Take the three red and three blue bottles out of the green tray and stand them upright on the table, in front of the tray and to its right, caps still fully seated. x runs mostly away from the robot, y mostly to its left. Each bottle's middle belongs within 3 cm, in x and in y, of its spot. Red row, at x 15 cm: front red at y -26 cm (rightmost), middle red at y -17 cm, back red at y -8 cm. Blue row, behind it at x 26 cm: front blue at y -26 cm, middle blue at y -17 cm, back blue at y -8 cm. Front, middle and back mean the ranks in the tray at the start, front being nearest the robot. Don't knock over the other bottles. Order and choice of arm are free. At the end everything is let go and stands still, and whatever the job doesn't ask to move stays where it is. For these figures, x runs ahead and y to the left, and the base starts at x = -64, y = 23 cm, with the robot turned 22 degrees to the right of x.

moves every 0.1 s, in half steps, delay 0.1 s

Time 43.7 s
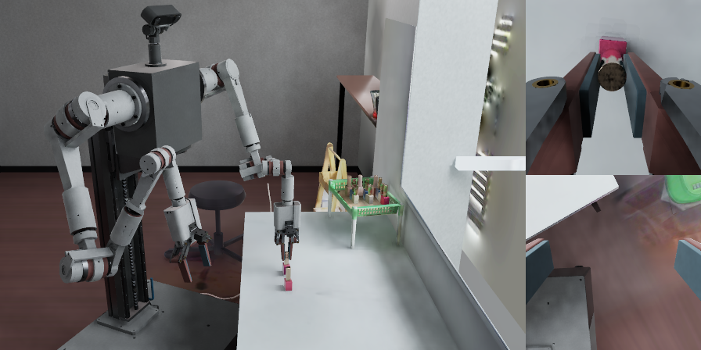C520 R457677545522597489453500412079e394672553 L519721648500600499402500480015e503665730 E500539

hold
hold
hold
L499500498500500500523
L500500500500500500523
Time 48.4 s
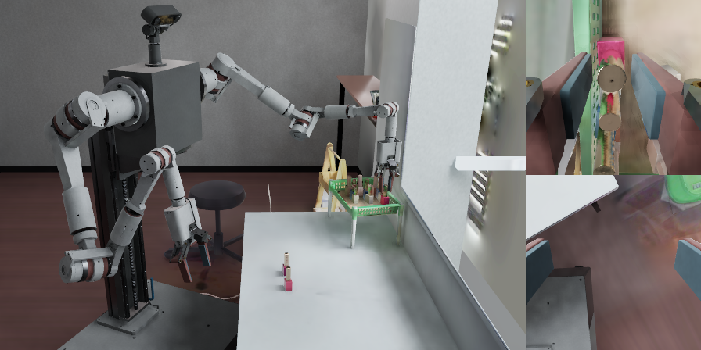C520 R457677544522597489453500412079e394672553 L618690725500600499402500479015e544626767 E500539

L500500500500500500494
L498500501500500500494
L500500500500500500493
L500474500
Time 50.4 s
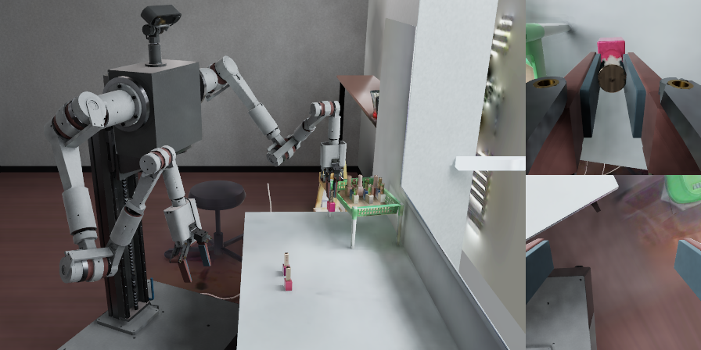C520 R457677544522597489453500412079e394672553 L556686691501600500402500479015e523655754 E500539

L399562446
L399562446
L399564446
L403562449
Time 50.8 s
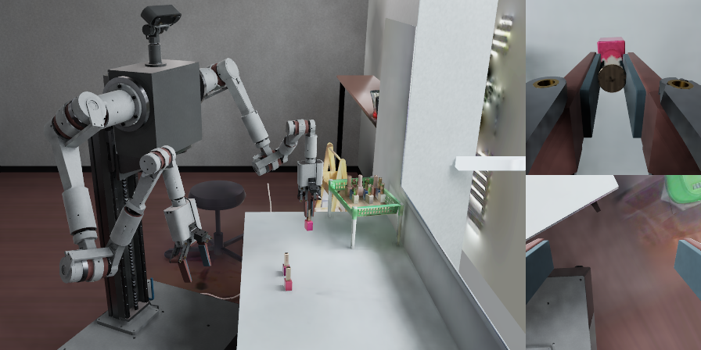C520 R457677544522597489453500412079e394672553 L532701678501600500402501479015e510666748 E500539

L406558452
L427562464
L449566476
L472560489
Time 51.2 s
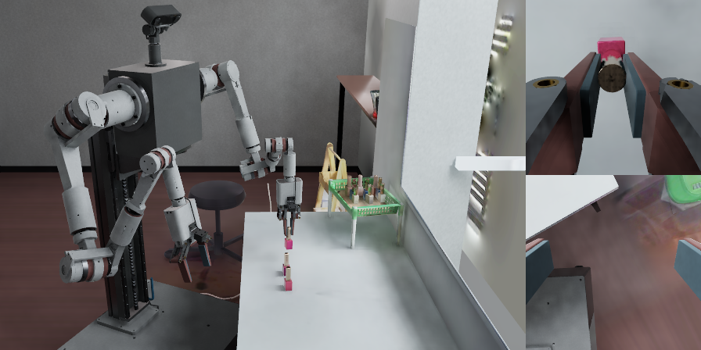C520 R457677544522597489453500412079e394672553 L519714670500600499402500480015e500672746 E500539

L491554500e472516511
L498540501e477514507
L499528503
L498512501
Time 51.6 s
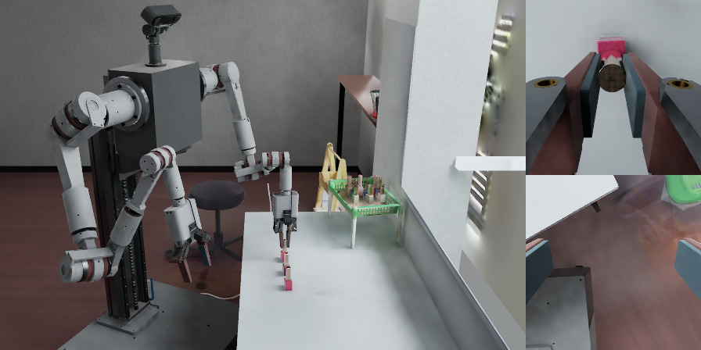C520 R457677544522597489453500412079e394672553 L518721670500600499402500480015e497674748 E500539

hold
hold
hold
L500500500500500500524
L500500500500500500524
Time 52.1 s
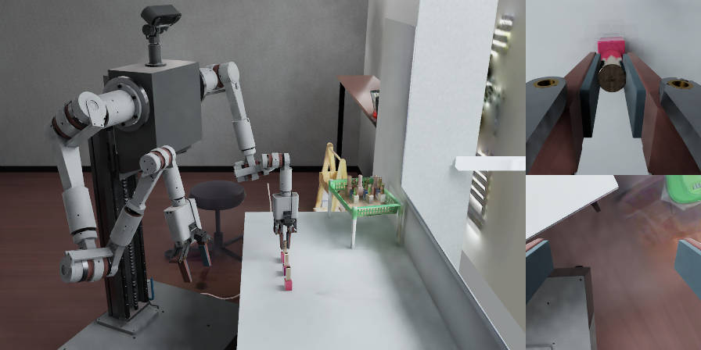C520 R457677544522597489453500412079e394672553 L518722670500600499402500480019e497674747 E500539

L500474500500500500517
L500448500
L514434511
L529428524
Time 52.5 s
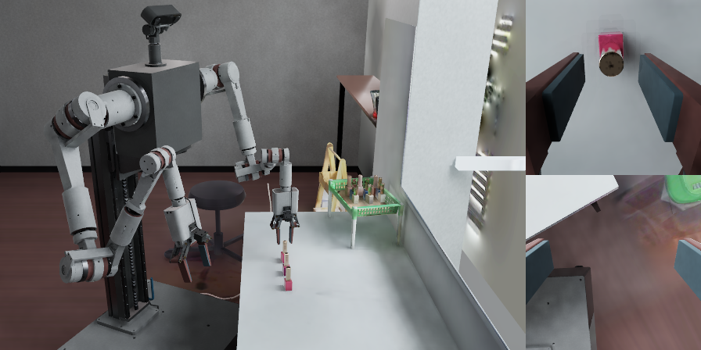C520 R457677544522597489453500412079e394672553 L519714672500600500402500480037e499672747 E500539

L558438548
L579448569
L587450580
L590450583
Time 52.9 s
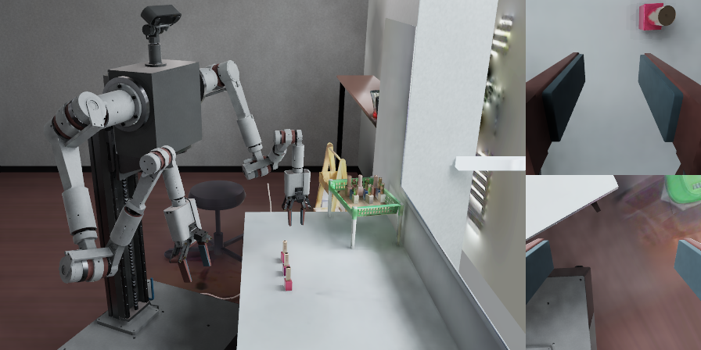C520 R457677544522597489453500412079e394672553 L533701685500600499402500480037e507668752 E500539

L592450582e541474545
L592450582e540472543
L590450583
L590448583
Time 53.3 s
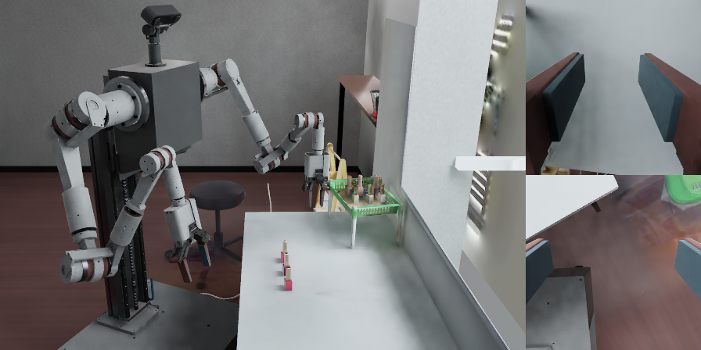C520 R457677544522597489453500412079e394672553 L552691703500600499402500480037e517662763 E500539

L590448583
L591448585
L591450585
L590450583
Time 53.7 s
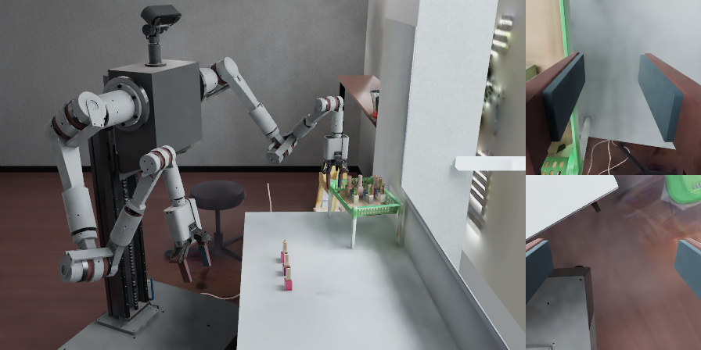C520 R457677544522597489453500412079e394672553 L574679723500600500402500481037e527651774 E500539

L583456578
L576462570
L554472554
L538480537
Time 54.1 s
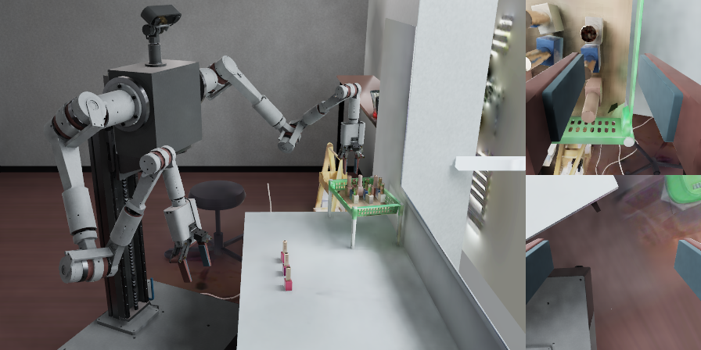C520 R457677544522597489453500412079e394672553 L587673736500600500402500480037e532643781 E500539

L520490519
L504496505
hold
hold
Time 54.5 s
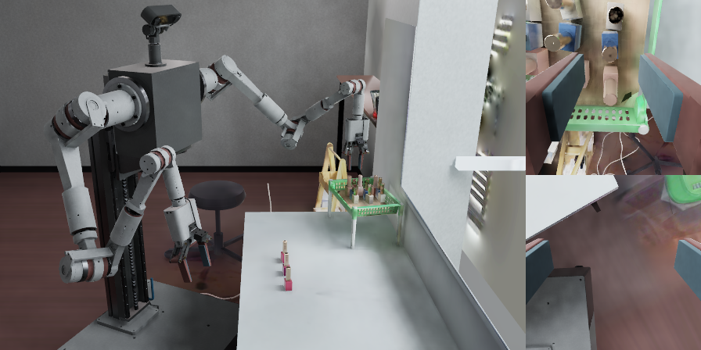C520 R457677544522597489453500412079e394672553 L589672738501600499402500480037e533642783 E500539

L501522502
L503544501
L498562501
L496570502
L497554504
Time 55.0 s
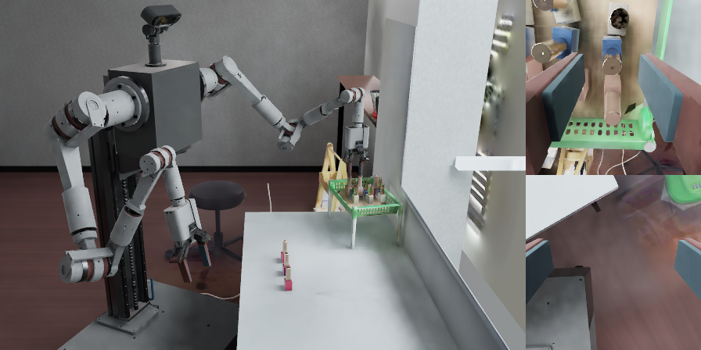C520 R457677544522597489453500412079e394672553 L590684737501600499402500480037e530645784 E500539

L496536502
L498518501
L498506501
hold
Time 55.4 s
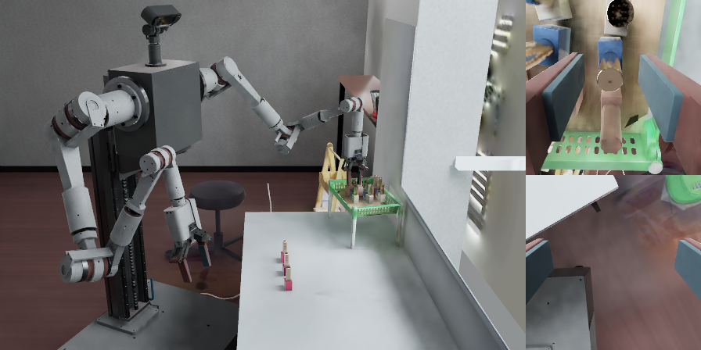C520 R457677544522597489453500412079e394672553 L589688738500600499402500480037e528647785 E500539

hold
L500498500500500500471
L500498500500500500471
L500500500500500500481
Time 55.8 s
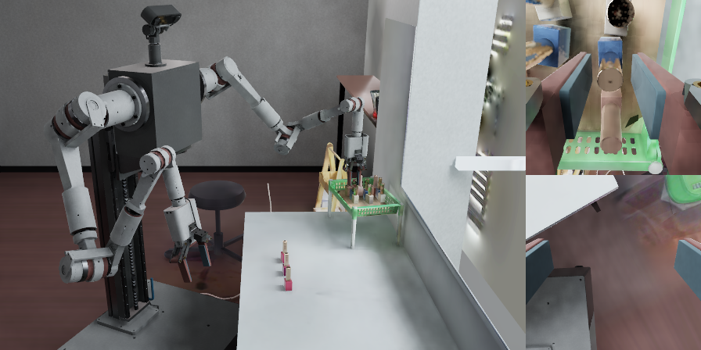C520 R457677544522597489453500412079e394672553 L589688738500600499402500480013e528647785 E500539

L500500500500500500495
L500500500500500500495
L500500500500500500495
L500474500
L500448500
L504420498
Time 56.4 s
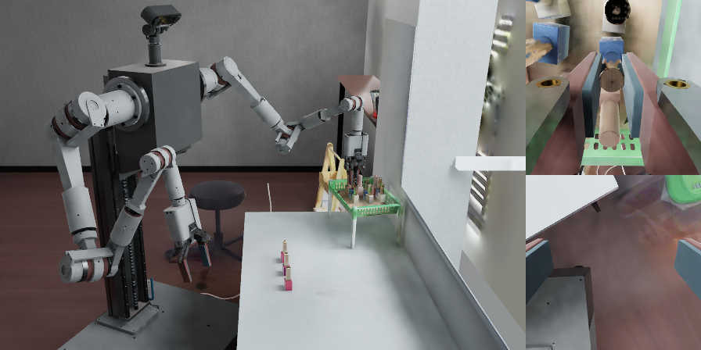C520 R457677544522597489453500412079e394672553 L589681738500600500402500480013e531644784 E500539

L504402498
L500410491
L498426481
L485458450
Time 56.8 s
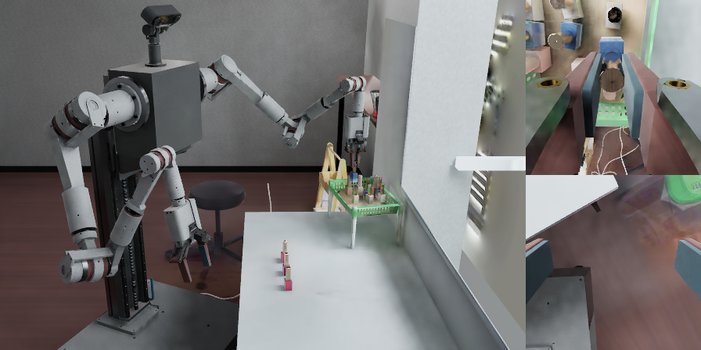C520 R457677544522597489453500412079e394672553 L589665737500600500402500480013e535639779 E500539

L473482420
L463506398
L459524385
L453538383
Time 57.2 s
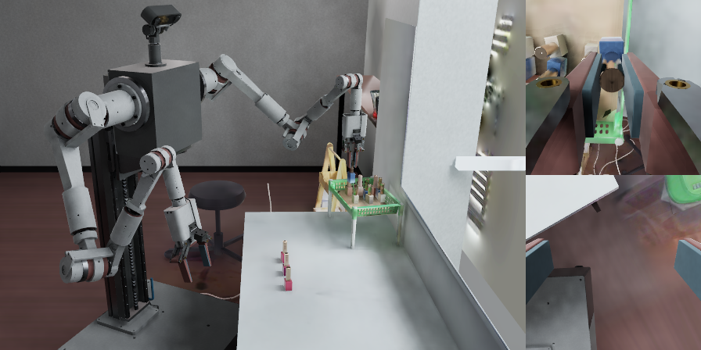C520 R457677545522597489453500412079e394672553 L580666714500600500402500479013e535640764 E500539

L454544385
L455548386
L454550389
L454552389
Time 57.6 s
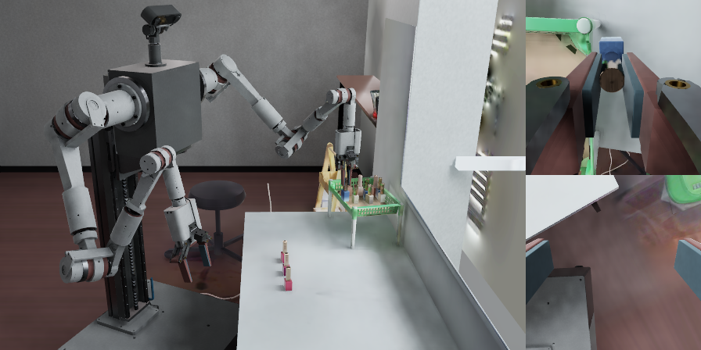C520 R457677545522597489453500412079e394672553 L571676689501600499402501479013e531644749 E500539

L454554389
L455554391
L455554391
L455554391
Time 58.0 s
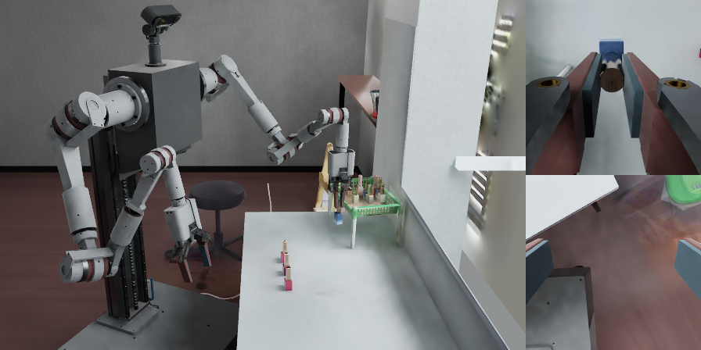C520 R457677545522597489453500412079e394672553 L562688665501600499402500479013e525646733 E500539

L455552391
L455552391
L453552392
L457548394
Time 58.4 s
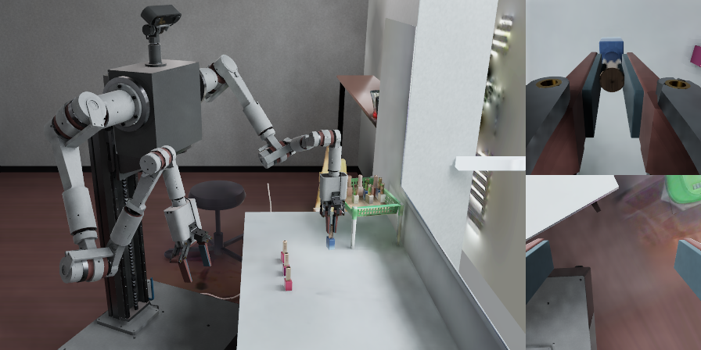C520 R457677545522597489453500412079e394672553 L554699644500600499402500479013e519644720 E500539

L458548402
L468552422e488468452
L475558443e495470467
L491556476
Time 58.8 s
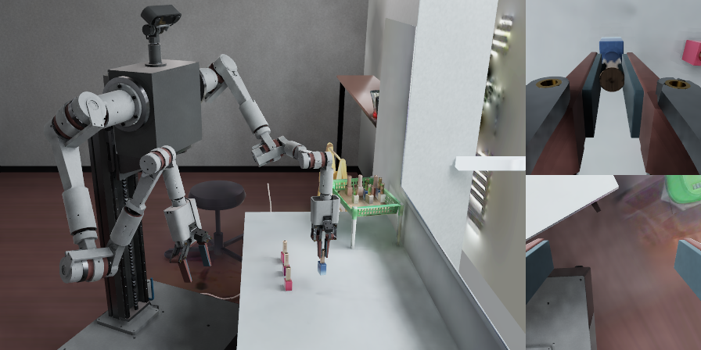C520 R457677545522597489453500412079e394672553 L547711627500600499402500480013e514640709 E500539

L498554496
L499540498
L497528504e510496506
L498514501e512494507
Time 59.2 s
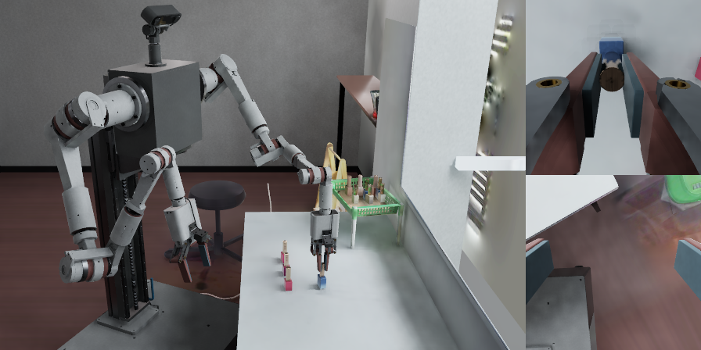C520 R457677544522597489453500412079e394672553 L545719625499600499402499480013e514639707 E500539

hold
hold
hold
L501500502500500500525
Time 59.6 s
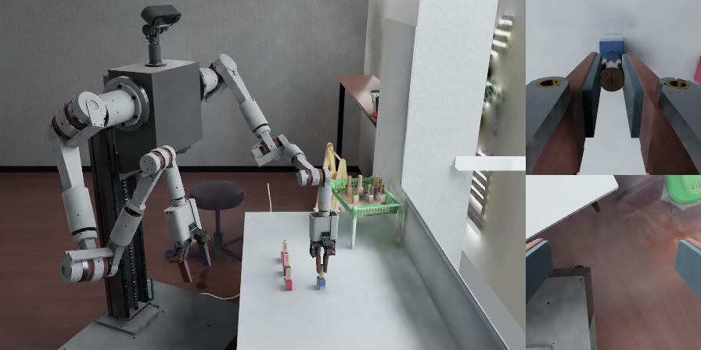C520 R457677544522597489453500412079e394672553 L546720625500600499402500480016e515638707 E500539

L500498500500500500525
L500474500500500500518
L500450500
L510436513
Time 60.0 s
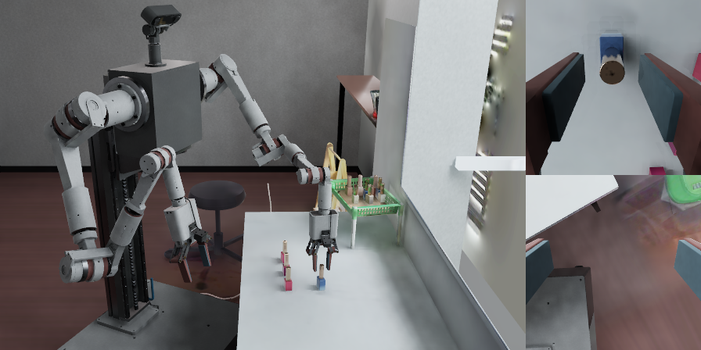C520 R457677544522597489453500412079e394672553 L546713626500600500402500480037e518637710 E500539

L518432529e537490536
L535444563e548504564
L552458595
L556462604
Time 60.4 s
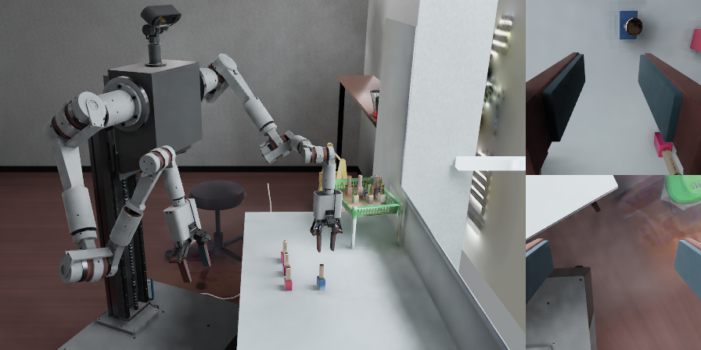C520 R457677544522597489453500412079e394672553 L554701641500600499402500480037e525638722 E500539

L558462608
L559460609
L557462610
L557462610
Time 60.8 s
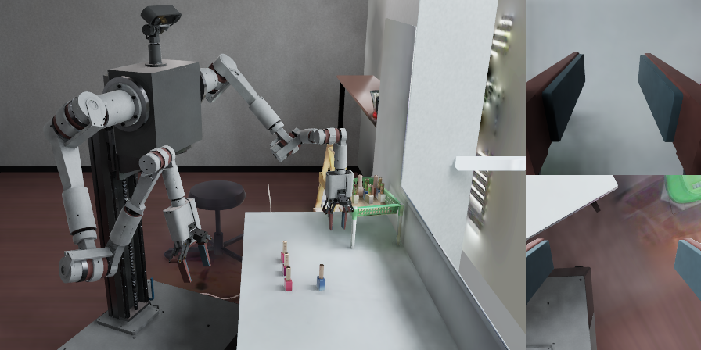C520 R457677544522597489453500412079e393672553 L565694661500600499402500480037e532639738 E500539

L557460610
L557462610
L560462611
L560462611e511490574
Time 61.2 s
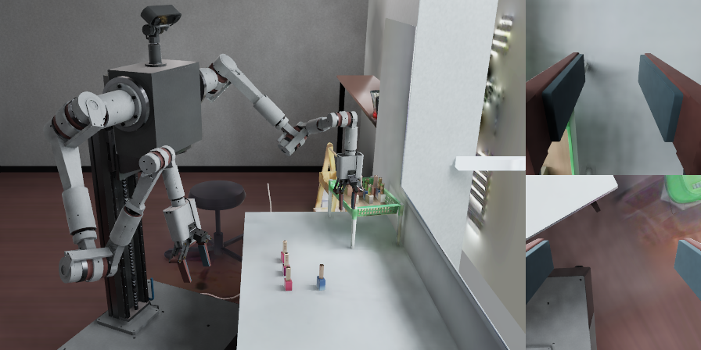C520 R457677544522597489453500412079e393672553 L576686685500600499402500480037e537637756 E500539

L558466612e508490572
L557464610
L556464613
L558466612
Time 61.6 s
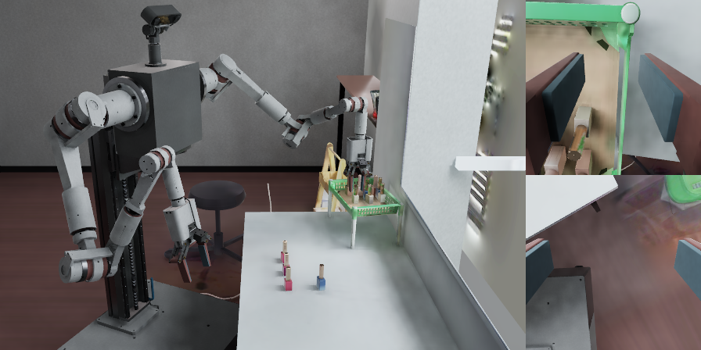C520 R457677544522597489453500412079e393672553 L589679709500600499402500480037e540633772 E500539

L558468612
L551472602
L547476593
L535482570
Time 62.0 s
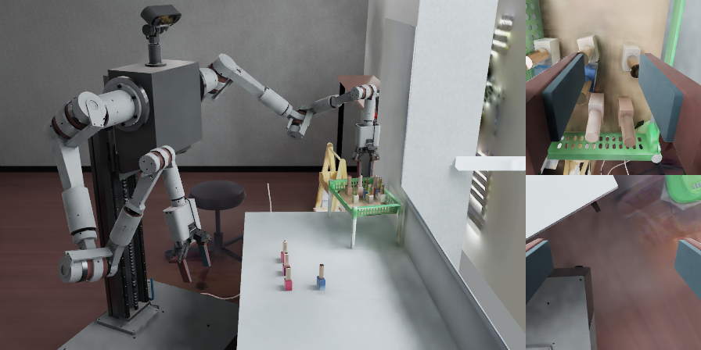C520 R457677544522597489453500412079e393672553 L600673731500600500402500481037e541628784 E500539

L525486548
L511492523e498500505
L503498505e498506496
hold
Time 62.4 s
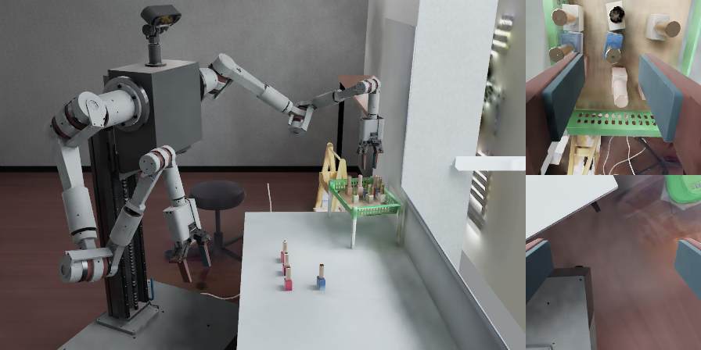C520 R457677544522597489453500412079e394672553 L603671738501600499402500480037e541625788 E500539

hold
hold
L496520502
L495544504
L495562504
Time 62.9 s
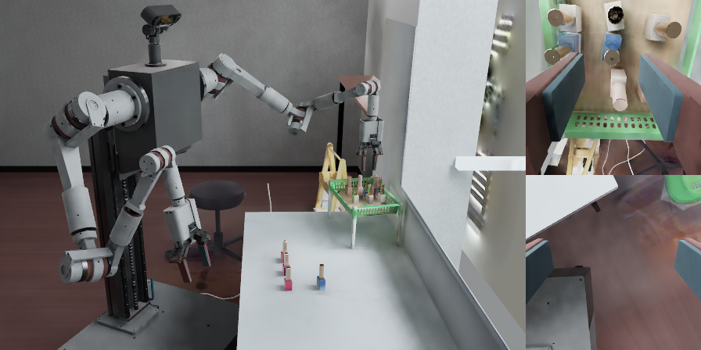C520 R457677544522597489453500412079e394672553 L603675738500600499402500480037e540628788 E500539

L496568502
L496554502
L499538503
L498518501
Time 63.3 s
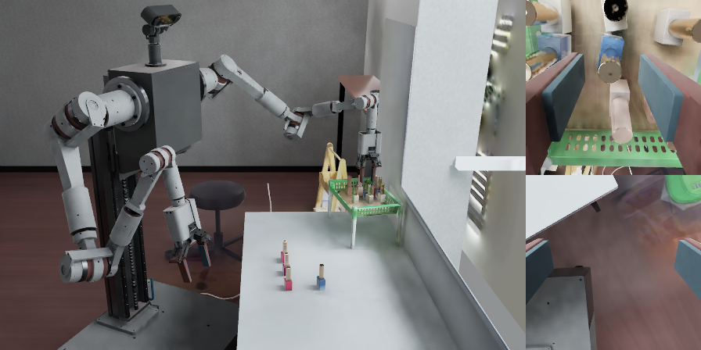C520 R457677544522597489453500412079e394672553 L603687738500600499402500480037e537632790 E500539

L498504501
hold
hold
L500500500500500500471
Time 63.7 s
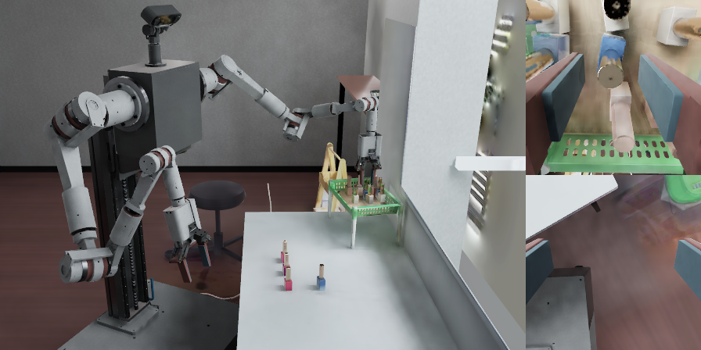C520 R457677544522597489453500412079e394672553 L603687738500600499402500480037e537633790 E500539

L500500500500500500471
L500500500500500500481
L500500500500500500495
L500500500500500500495
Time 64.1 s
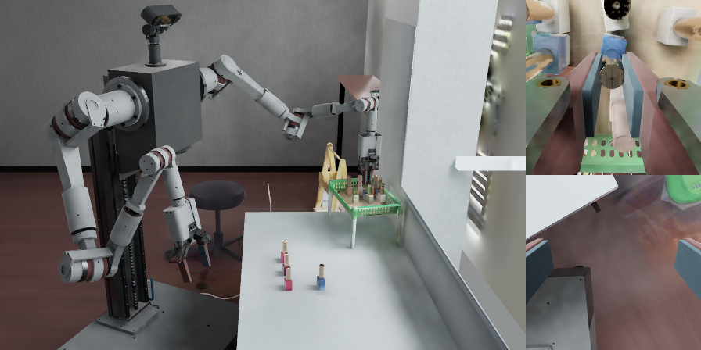C520 R457677544522597489453500412079e394672553 L602687739500600500402500480013e538631789 E500539

L500500500500500500495
L500474500
L500446500
L502418499
L502400499
L500410491
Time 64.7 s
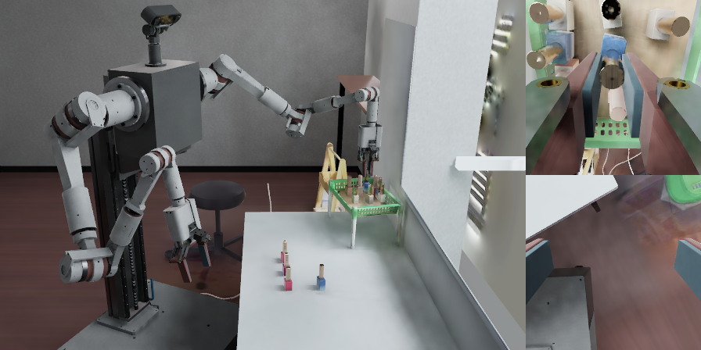C520 R457677544522597489453500412079e394672553 L602670738500600500402500480013e541627787 E500539

L494428483
L473458453
L457482423
L441500404
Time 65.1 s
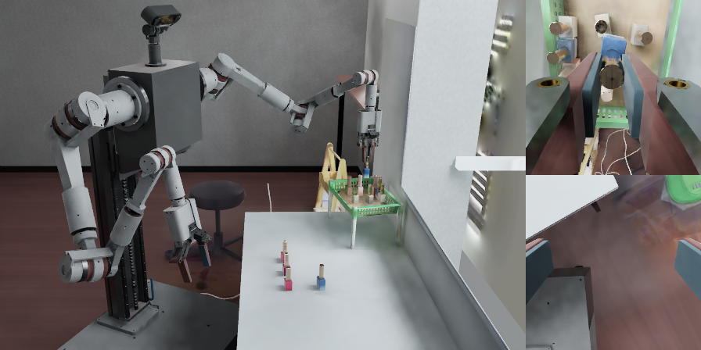C520 R457677544522597489453500412079e394672553 L597662729500600499402500479013e542625782 E500539

L434512394
L432528390e485546423
L433538392e480550421
L431544391
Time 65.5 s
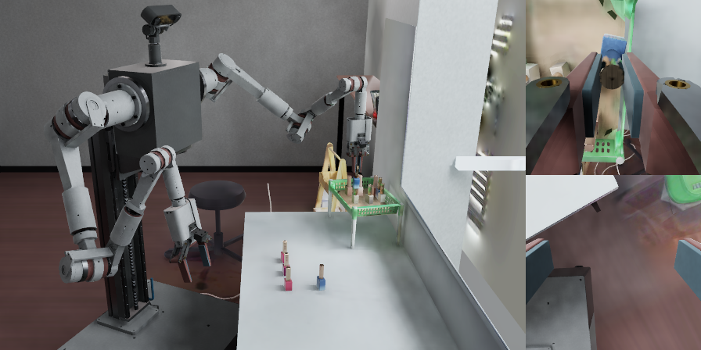C520 R457677544522597489453500412079e394672553 L583667707501600499402500479013e540632768 E500539

L432546395
L435558400
L437566404
L437572406
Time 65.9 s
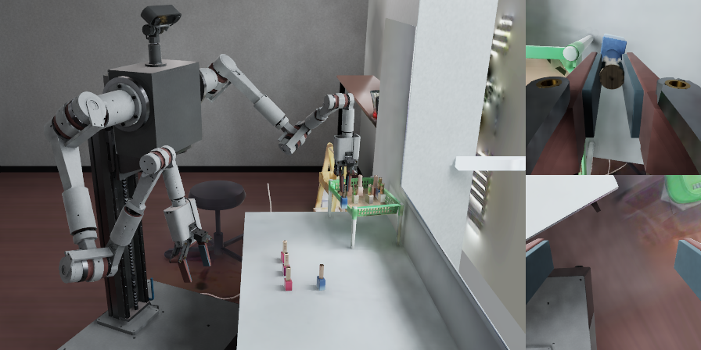C520 R457677544522597489453500412079e394672553 L567681682501600499402501480013e534641751 E500539

L438572408
L438572408
L438572408
L440570411
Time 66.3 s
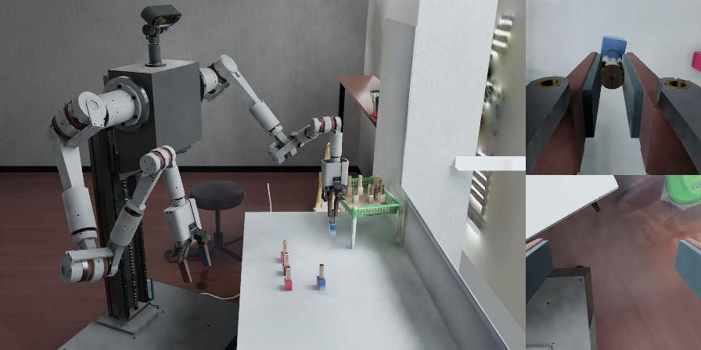C520 R457677544522597489453500412079e394672553 L556694665501600499402500480013e527647740 E500539

L442566415
L453568434e459520451
L466570452e464520466
L479564475
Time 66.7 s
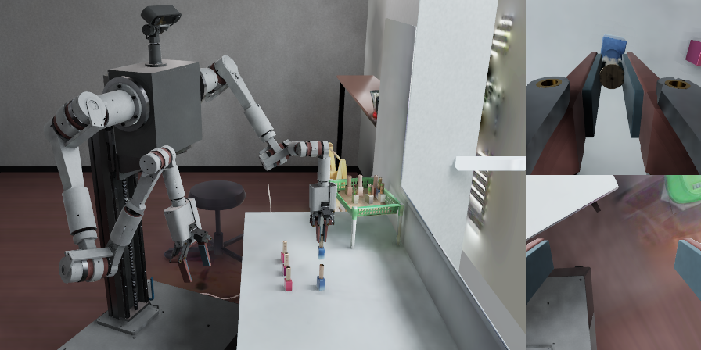C520 R457677544522597489453500412079e394672553 L547709650500600499402500479013e520651731 E500539

L493556494
L496542502
L499528503
L501514502
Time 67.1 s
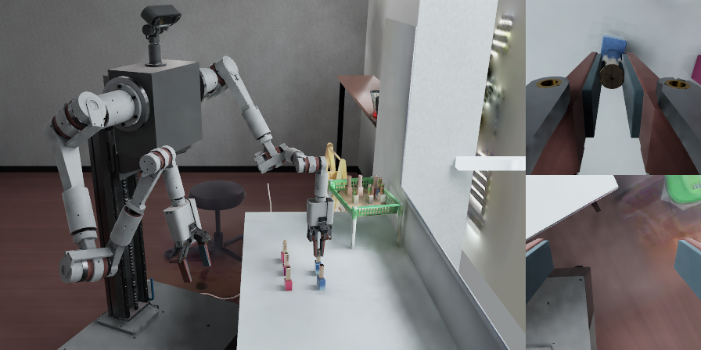C520 R457677544522597489453500412079e394672553 L546719648500600499402500479013e517653730 E500539

hold
hold
hold
L500500500500500500525
